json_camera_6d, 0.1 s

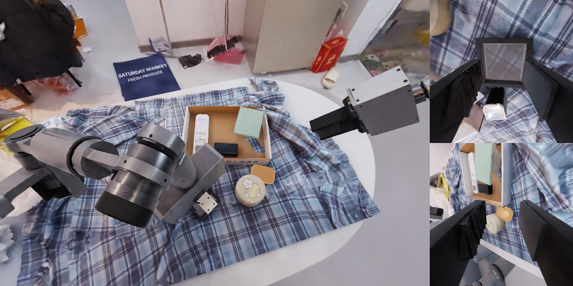R 250 -33 482, -71 34 62, 71 37 60, 36. L -38 130 487, 7 44 90, -69 67 -27, 47. Base. Head 0 60. Camera 537, 0 -50 -86
{"right": {"position": [0.250, -0.033, 0.482], "rotation": [0.031, -0.864, 0.503, 0.706, 0.375, 0.600], "gripper": 0.036}, "left": {"position": [-0.038, 0.130, 0.487], "rotation": [0.718, 0.601, -0.352, -0.692, 0.668, -0.274], "gripper": 0.047}, "base": [0.000, 0.000, 0.000], "head": [0.000, 1.048]}

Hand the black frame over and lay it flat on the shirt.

{"right": {"position": [0.250, -0.033, 0.482], "rotation": [0.032, -0.864, 0.503, 0.706, 0.376, 0.600], "gripper": 0.037}, "left": {"position": [-0.038, 0.130, 0.487], "rotation": [0.718, 0.601, -0.352, -0.693, 0.667, -0.273], "gripper": 0.072}, "base": [0.000, 0.000, 0.000], "head": [0.000, 1.048]}
